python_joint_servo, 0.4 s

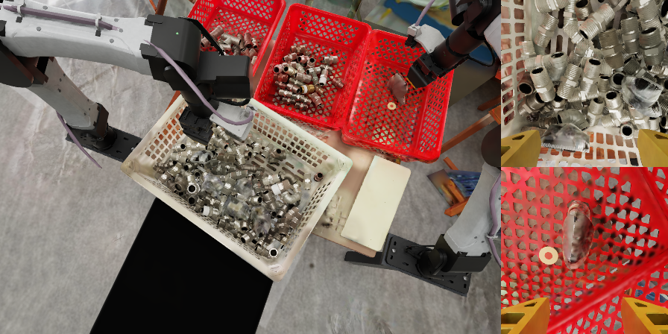R joints 21 131 122 -77 0 -35, 435 -281 116, 8 4 -100, 82 -56 5, 44. L joints -72 94 84 -75 1 22, 95 147 171, 2 -9 -100, -100 7 -2, 59. Camera -127 -21 769, 26 9 -96, 36 -93 1
right.servo_j([0.361, 2.281, 2.138, -1.339, 0.004, -0.608])
right.gripper.move(0.044)
left.servo_j([-1.257, 1.640, 1.464, -1.303, 0.017, 0.388])
left.gripper.move(0.059)

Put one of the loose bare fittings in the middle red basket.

right.gripper.move(0.045)
left.servo_j([-1.442, 1.751, 1.476, -1.245, 0.015, 0.167])
left.gripper.move(0.060)
